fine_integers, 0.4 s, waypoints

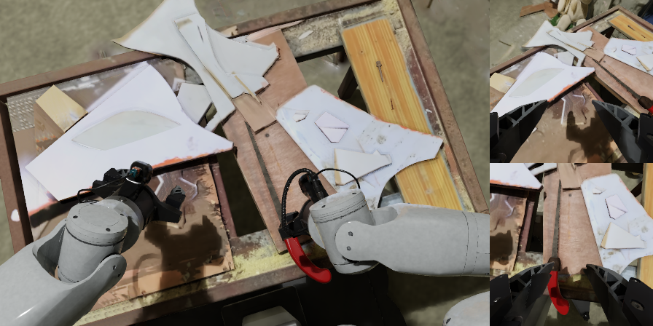R 218 -130 117, 24 2 -97, 11 -99 1, 54. L 339 126 168, 43 -30 -85, -59 -81 -1, 73. Camera 142 17 1100, 20 -5 -98, -27 -96 0
21785,-12962,11712,-31078,-1744,-3830,5397,33923,12625,16813,27324,-8971,7783,7279

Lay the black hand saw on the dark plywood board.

19563,-8731,7728,-31131,-1360,-3274,5504,32235,24774,18066,27770,-7546,8394,7344
